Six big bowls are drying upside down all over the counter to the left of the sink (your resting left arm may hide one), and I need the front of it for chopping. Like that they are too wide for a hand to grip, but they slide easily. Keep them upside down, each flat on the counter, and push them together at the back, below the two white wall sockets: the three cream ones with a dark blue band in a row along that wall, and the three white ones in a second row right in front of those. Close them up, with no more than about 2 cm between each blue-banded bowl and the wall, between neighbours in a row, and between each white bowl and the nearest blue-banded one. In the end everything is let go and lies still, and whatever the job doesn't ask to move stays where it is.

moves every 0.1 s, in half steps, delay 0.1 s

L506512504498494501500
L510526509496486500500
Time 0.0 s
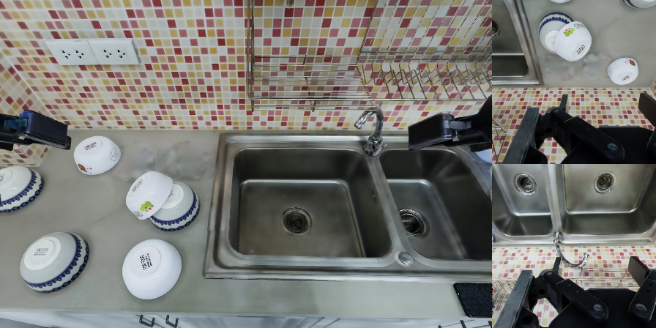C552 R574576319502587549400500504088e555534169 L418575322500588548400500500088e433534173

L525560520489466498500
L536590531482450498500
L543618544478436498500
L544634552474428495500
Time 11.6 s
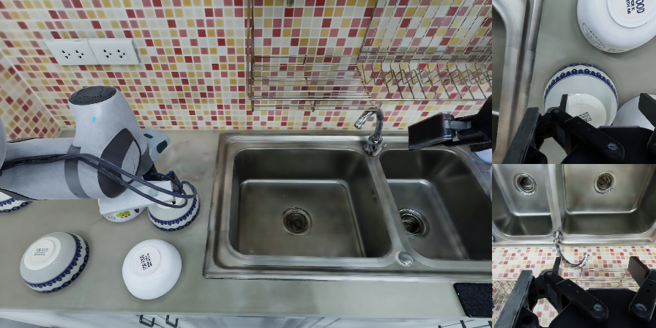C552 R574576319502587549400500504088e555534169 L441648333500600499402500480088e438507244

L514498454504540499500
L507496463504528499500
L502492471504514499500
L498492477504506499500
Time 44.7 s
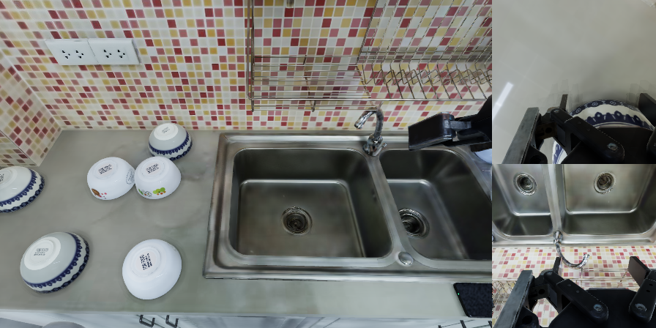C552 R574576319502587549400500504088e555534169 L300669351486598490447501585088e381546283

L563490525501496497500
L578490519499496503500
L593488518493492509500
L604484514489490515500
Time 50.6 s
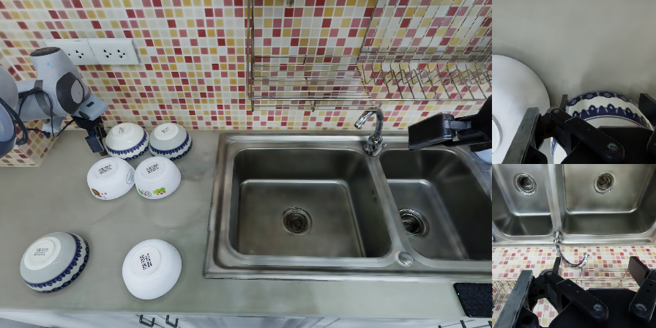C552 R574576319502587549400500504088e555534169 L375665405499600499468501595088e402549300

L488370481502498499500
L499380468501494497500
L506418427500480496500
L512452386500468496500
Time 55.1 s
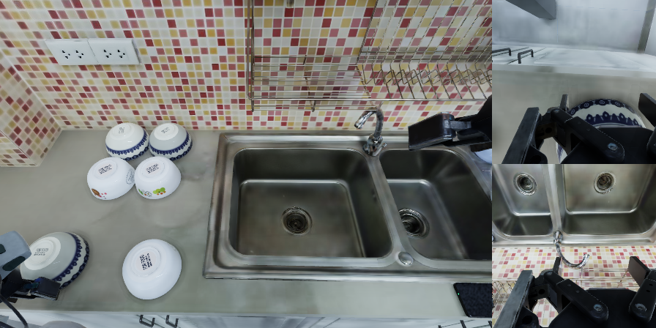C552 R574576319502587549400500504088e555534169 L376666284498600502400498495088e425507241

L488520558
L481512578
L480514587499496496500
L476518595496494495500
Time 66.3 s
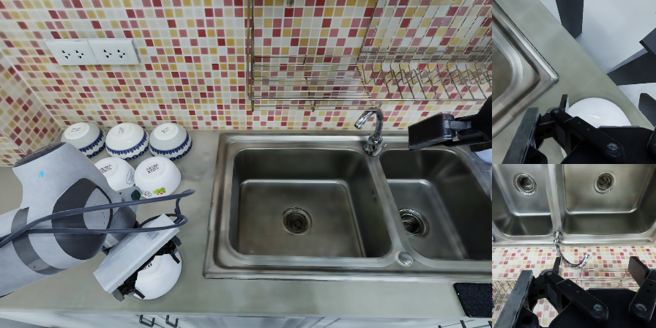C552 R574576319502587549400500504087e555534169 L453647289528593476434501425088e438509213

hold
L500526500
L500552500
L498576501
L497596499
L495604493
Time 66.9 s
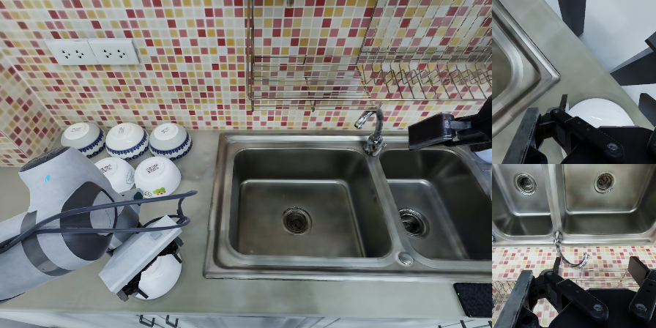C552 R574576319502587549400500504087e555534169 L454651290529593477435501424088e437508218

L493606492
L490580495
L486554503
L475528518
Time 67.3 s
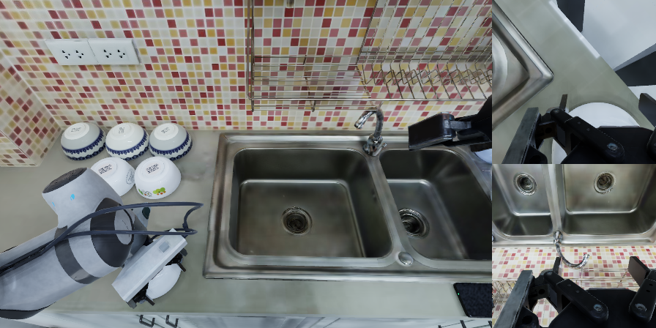C552 R574576319502587549400500504087e555534169 L453663288528593475435500424088e436506236

L462514530
L436512533505504502500
L412512532507506506500
L394516532508506510500
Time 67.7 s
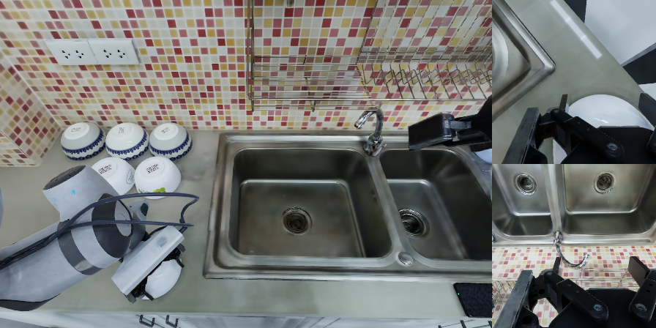C552 R574576319502587549400500504087e555534169 L450664292529593476436501423088e435506242

L388518532511508513500
L388520532513508517500
L390522532514508518500
L393522533514508518500
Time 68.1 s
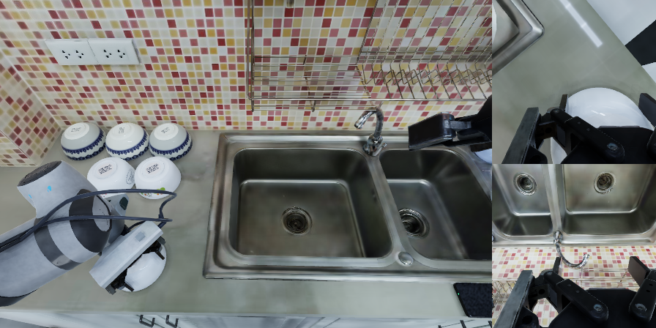C552 R574576319502587549400500504087e555534169 L437665297524595482436501423088e433507243

L393522535514508518500
L393520535514510518500
L392520537512510519500
L395520538512510519500
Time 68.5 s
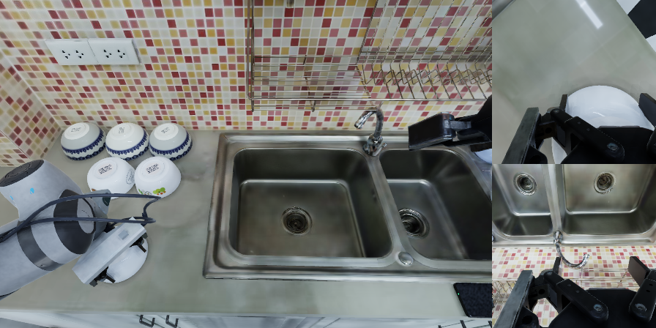C552 R574576319502587549400500504087e555534169 L423666303516598489436502423088e431507246

L395522540514508518500
L398522541514506518500
L401522543514506518500
L403520544511506517500
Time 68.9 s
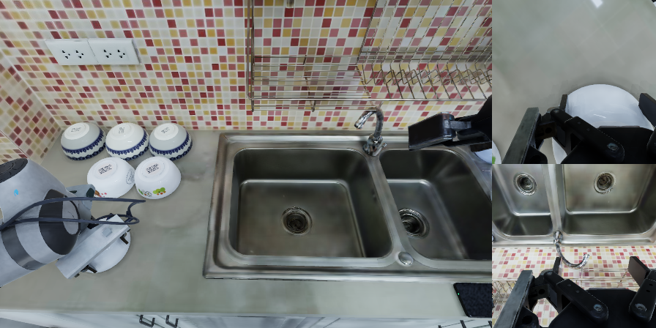C552 R574576319502587549400500504087e555534169 L410666309508600496436502424088e427508250

L407520547508506516500
L409518552504504511500
L412518555503504507500
L412518560501508504500
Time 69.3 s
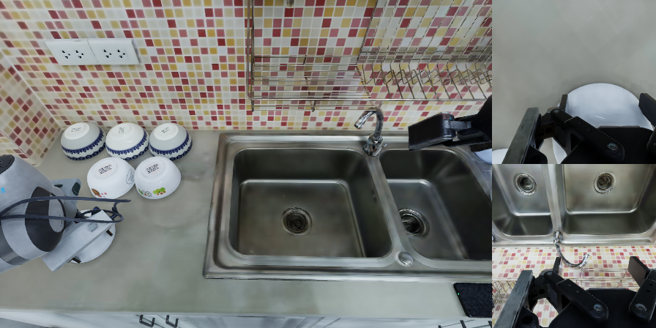C552 R574576319502587549400500504087e555534169 L397667316502600500435501424088e423509255

L411518558500514504500
L409518554497522503500
L411518552496528501500
L411518552496536501500
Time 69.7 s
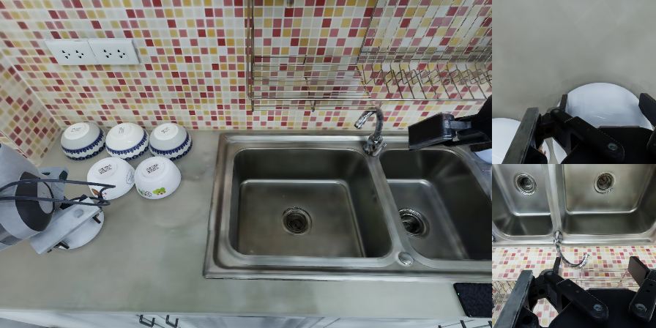C552 R574576319502587549400500504087e555534169 L386667325500600502434502425088e419512262

L411518552496542501500
L413518553496550501500
L416520556496554501500
L420520561498558501500
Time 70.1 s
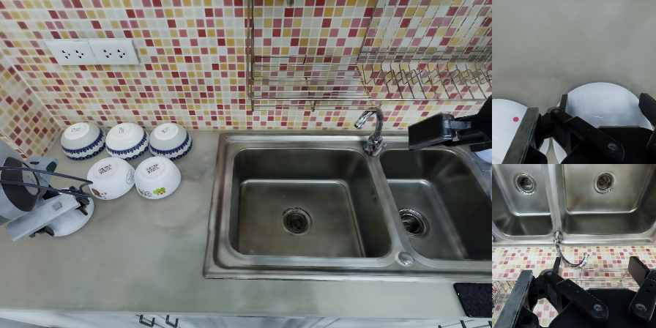C552 R574576319502587549400500504087e555534169 L373667333500600502422501438088e413515267

L423520566498560501500
L429520570496560501500
L437520569496556501500
L453522557496546501500
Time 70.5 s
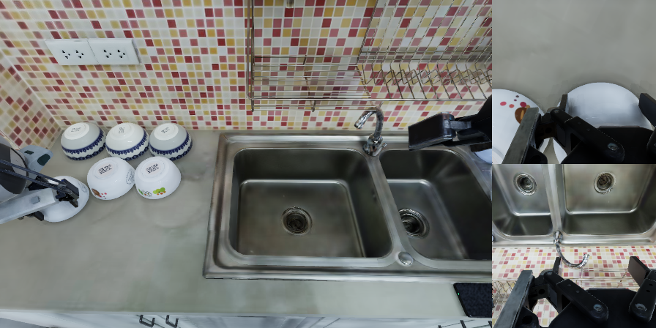C552 R574576319502587549400500504087e555534169 L363667342500600502409501459088e408519272

L464522550497540499500
L472520543497538499500
L474518538498534501500
L476518533498530501500
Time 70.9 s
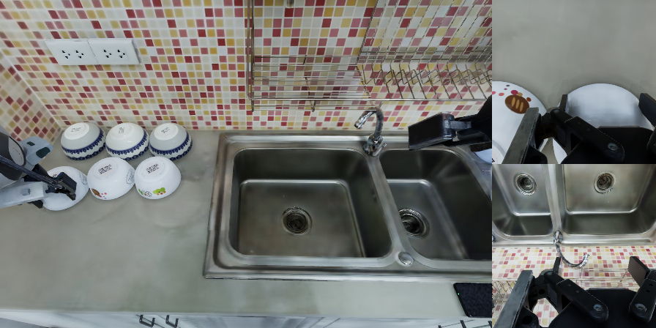C552 R574576319502587549400500504087e555534169 L358667350501600501403501475088e404523276

L478518528498526501500
L485518517498522501500
L486516514498520501500
L486516514498520501500
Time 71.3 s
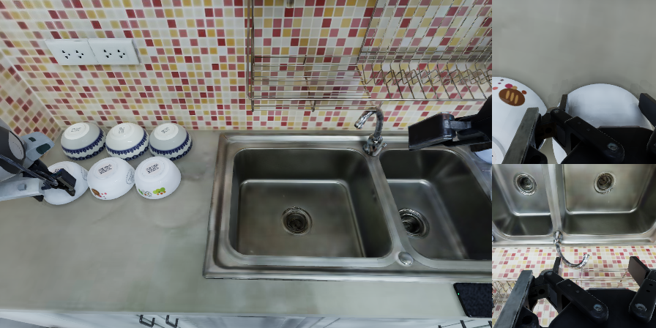C552 R574576319502587549400500504087e555534169 L356667354501600501402501483088e403525278

L487516516498522501500
L486516518498522501500
L486518514498520501500
L488518509498516501500
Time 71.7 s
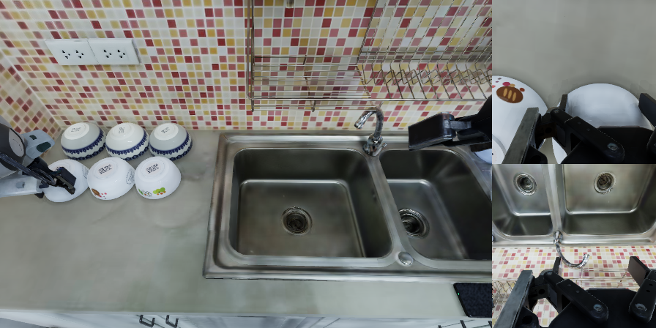C552 R574576319502587549400500504087e555534169 L356667356501600501401501488088e402526279

L491518504498514501500
L492518501498512501500
L494516500498512501500
L493516498498510501500
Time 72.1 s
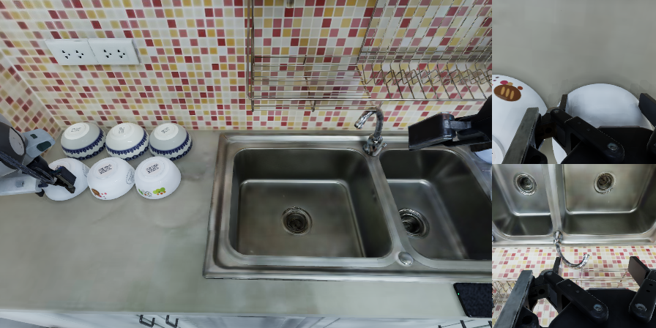C552 R574576319502587549400500504087e555534169 L355667357500600501400501490088e401527279

L494514500498508501500
L494512500
L496506501
hold
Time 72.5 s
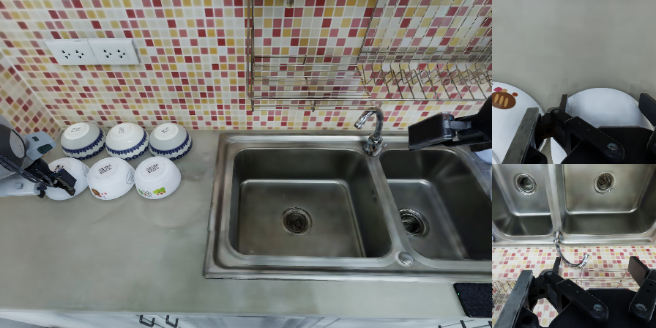C552 R574576319502587549400500504087e555534169 L354669357500600500400500494088e399528280

hold
L503496501
L502496499
L502496499
L502496499
L502496499
L502496499
L502496499
L502496499
L502496499
L502496499
L502496499
L502496499
L502496499
hold
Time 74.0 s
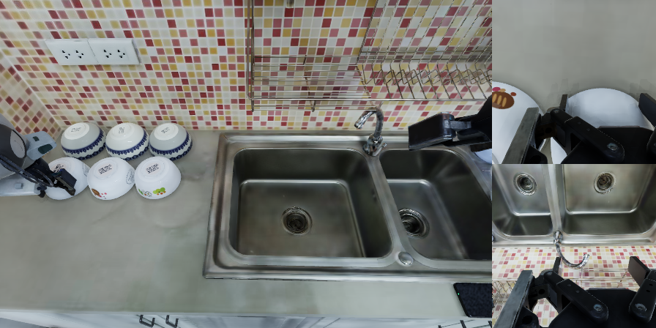C552 R574576319502587549400500504087e555534169 L354670358500600500400500494088e399528280

hold
L502500495
L502472489
L502442482
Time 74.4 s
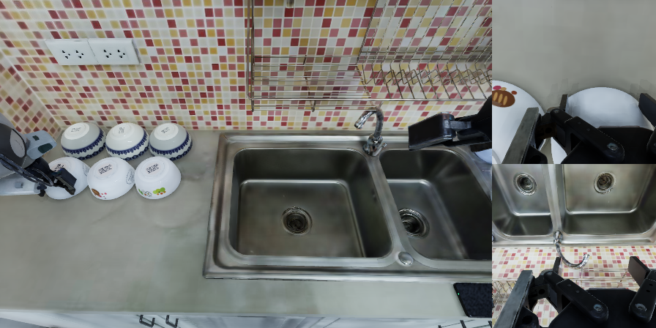C552 R574576319502587549400500504087e555534169 L354669358500600501400500495088e400528279

L504402477
L506372470
L514360465506500498500
L521360460512500498500
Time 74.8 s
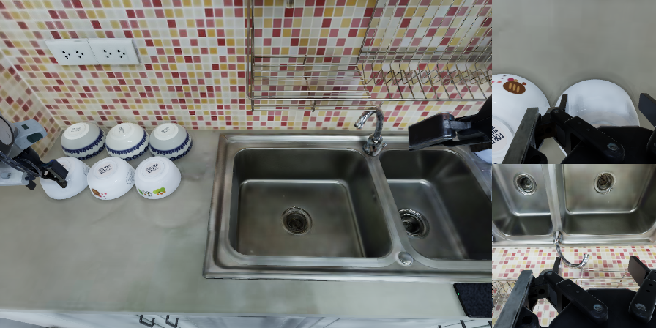C552 R574576319502587549400500504087e555534169 L353656357499600500400499495088e404522274

L542368443526502496500
L562376427539506496500
L575376411548508497500
L579370399556508500500
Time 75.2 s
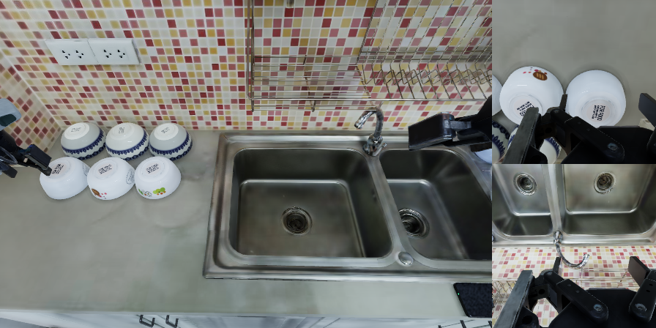C552 R574576319502587549400500504087e555534169 L358636353500599512400501496088e415512259

L571378400553506503500
L561388408549506505500
L544416430536504505500
L531440454529502504500
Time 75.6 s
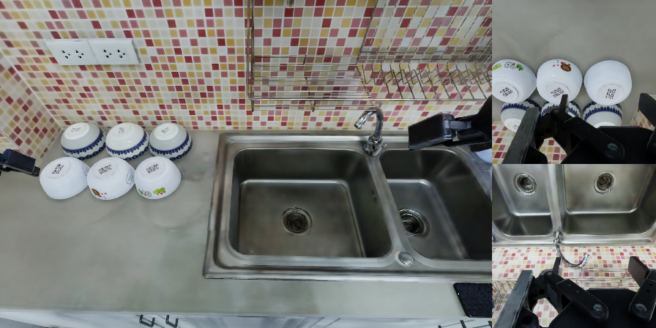C552 R574576319502587549400500504087e555534169 L368618340502594535400502500088e433506236

L519468478519500504500
L509486495513500501500
L500496504509500501500
L495498508509500501500
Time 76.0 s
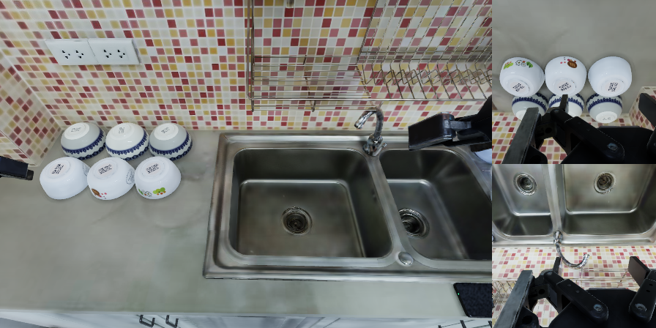C552 R574576319502587549400500504087e555534169 L372612335501591541400501500088e441507225

L493498509509500501500
L493498509509500501500
L494500507506500500500
L495500504
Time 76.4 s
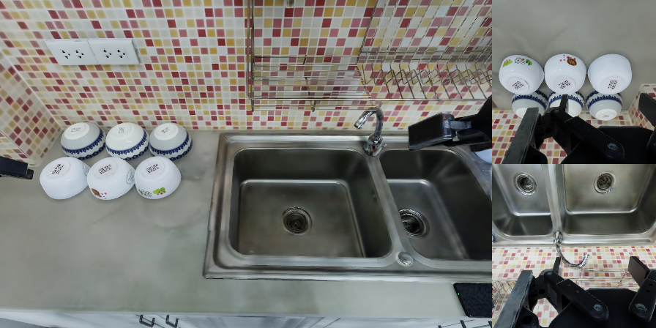C552 R574576319502587549400500504087e555534169 L372612335500590543400500500088e441507225

L497500503
hold
hold
hold
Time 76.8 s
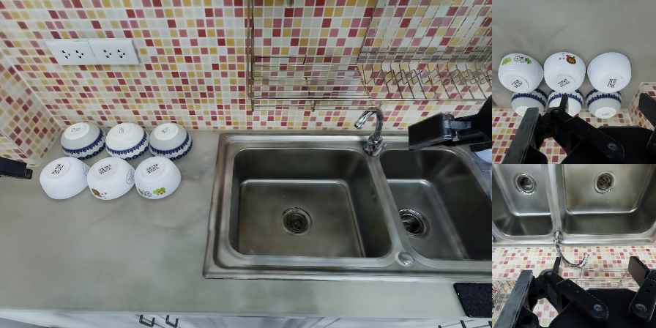C552 R574576319502587549400500504087e555534169 L371612335500590545400500500088e441507225

hold
hold
hold
hold
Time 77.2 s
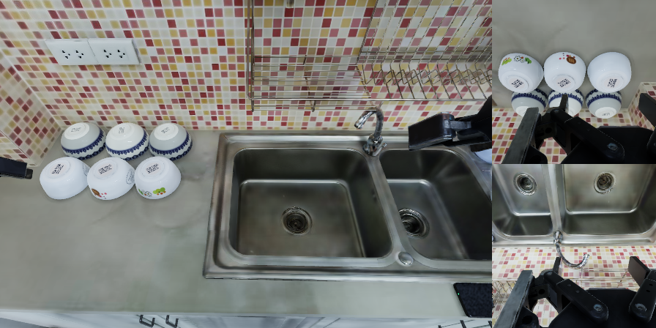C552 R574576319502587549400500504087e555534169 L371612335500590545400500500088e441507225

hold
hold
hold
hold
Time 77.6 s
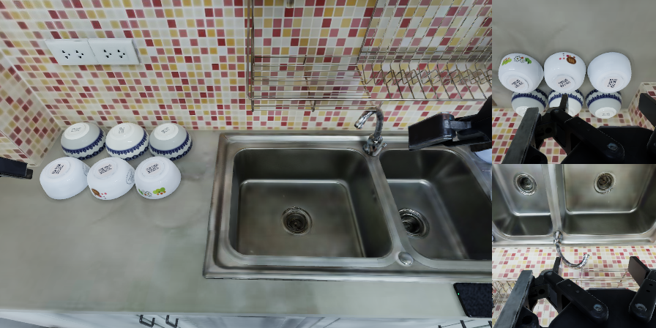C552 R574576319502587549400500504087e555534169 L372612335501590544400500500088e441507225

hold
hold
hold
hold
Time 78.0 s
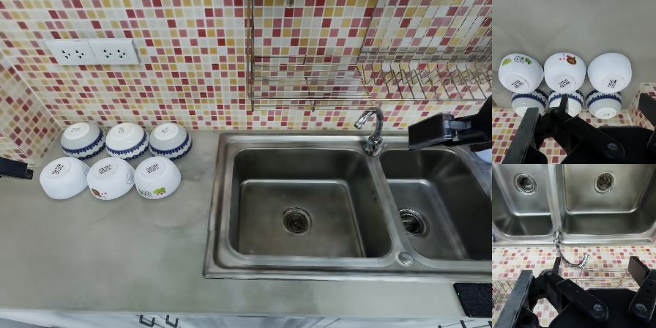C552 R574576319502587549400500504087e555534169 L372612335501590544400501500088e440507225

done
